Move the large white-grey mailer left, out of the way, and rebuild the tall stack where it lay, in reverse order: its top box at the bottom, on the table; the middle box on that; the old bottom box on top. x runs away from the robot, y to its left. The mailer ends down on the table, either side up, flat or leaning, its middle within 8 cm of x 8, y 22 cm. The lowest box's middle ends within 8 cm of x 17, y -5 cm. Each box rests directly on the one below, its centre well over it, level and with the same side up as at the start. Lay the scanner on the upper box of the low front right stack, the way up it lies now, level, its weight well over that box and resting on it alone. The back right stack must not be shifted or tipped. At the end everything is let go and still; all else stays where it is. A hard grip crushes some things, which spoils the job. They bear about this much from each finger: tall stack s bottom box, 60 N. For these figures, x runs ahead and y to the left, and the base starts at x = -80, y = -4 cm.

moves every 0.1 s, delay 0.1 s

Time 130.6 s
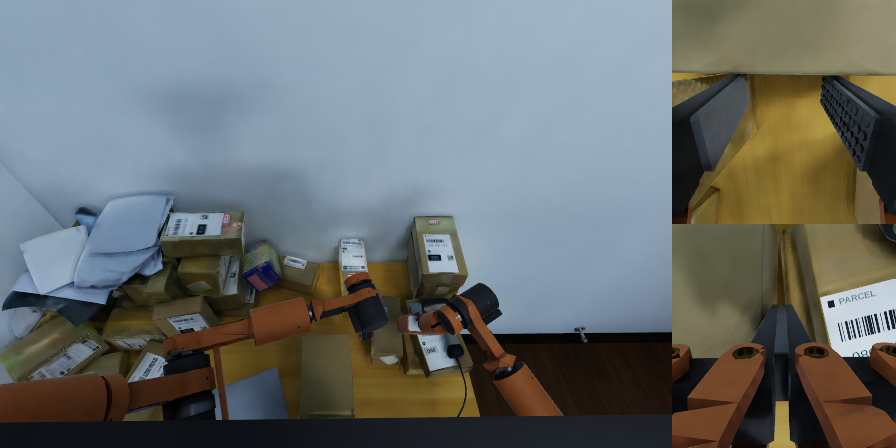C548 R547713344497593536600505496000e599652256 L523714347515597519493521402047e444625293 E500548

R499488500 L502487500
R498487500 L502486500e501504495
R498486500 L501487499e501505494
R498486500 L502487499
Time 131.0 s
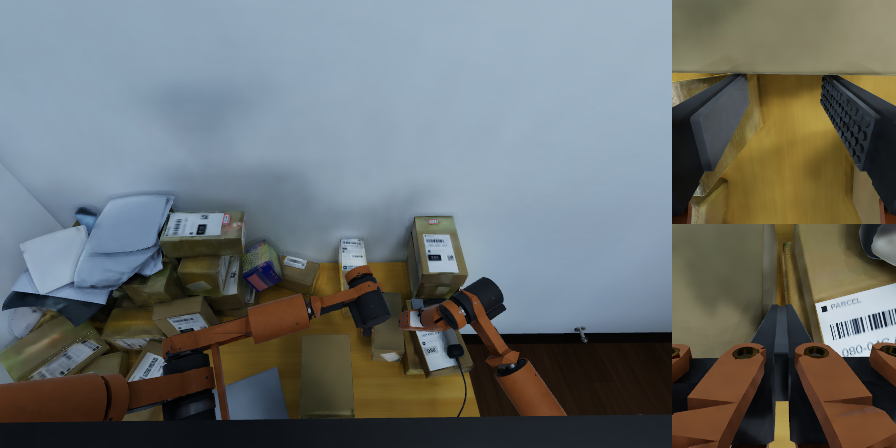C548 R547709344497593537600505495000e599651257 L523709347515597520493521402047e444626293 E500548

R498489500 L502488500
R498489500 L502488499
R498487499 L502487499
R499486500 L501487500
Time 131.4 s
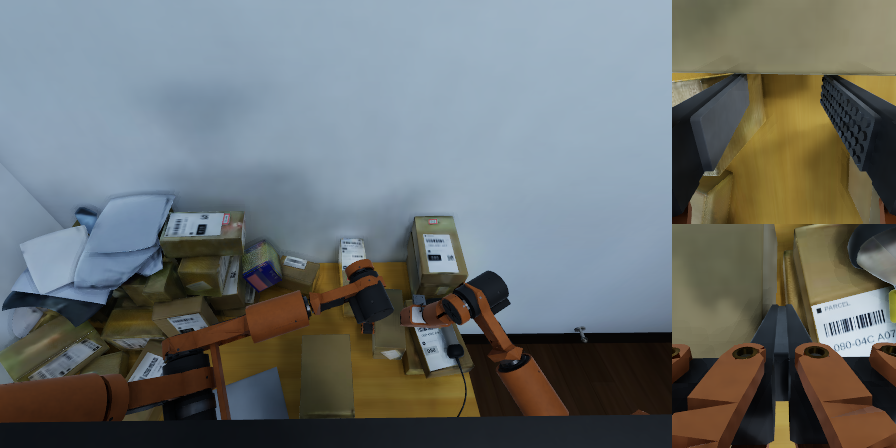C548 R547703344497593536600505496000e598651259 L523703347515597520493521402047e444626293 E500548

R498486500 L501487500
R498486500 L502486499
R498487500 L502487499
R498488500 L501487500
